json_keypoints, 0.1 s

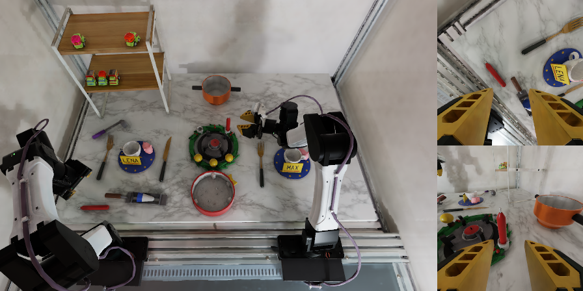R 447 -109 73, 32 93 -18, 95 -32 0, 43. L 175 411 136, 18 7 -98, 84 -53 11, 49. Camera -109 -6 850, 50 -1 -86, -1 -100 1
{"right": {"points": [409.3, -221.2, 94.3, 417.4, -99.3, 72.6, 477.0, -119.5, 72.9]}, "left": {"points": [153.6, 402.7, 254.1, 203.9, 392.5, 140.3, 146.0, 429.4, 132.4]}}

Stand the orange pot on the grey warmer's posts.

{"right": {"points": [400.0, -224.2, 101.8, 403.0, -102.1, 79.9, 463.9, -120.1, 79.7]}, "left": {"points": [141.3, 437.4, 216.7, 180.6, 419.5, 99.4, 111.8, 430.5, 95.4]}}
